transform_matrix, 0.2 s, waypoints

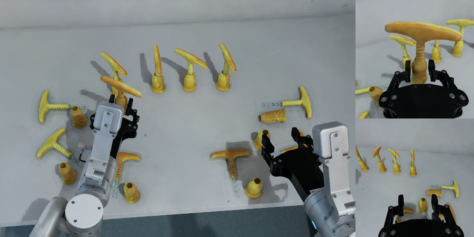R 536 -190 166, 92 25 -31, 26 -97 0, 47. L 647 104 107, 98 -16 -13, -17 -98 -12, 28. Camera 149 1 870, 52 -1 -85, -1 -100 1
right matrix: 0.296 0.260 0.919 0.536 0.081 -0.966 0.247 -0.190 0.952 0.001 -0.307 0.166; gripper: 0.047
left matrix: 0.112 -0.174 0.978 0.647 -0.144 -0.977 -0.157 0.104 0.983 -0.124 -0.135 0.107; gripper: 0.028

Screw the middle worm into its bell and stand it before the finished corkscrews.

right matrix: 0.299 0.263 0.917 0.535 0.081 -0.965 0.250 -0.189 0.951 0.000 -0.310 0.165; gripper: 0.048
left matrix: 0.240 -0.158 0.958 0.665 -0.036 -0.987 -0.154 0.109 0.970 0.002 -0.243 0.072; gripper: 0.000
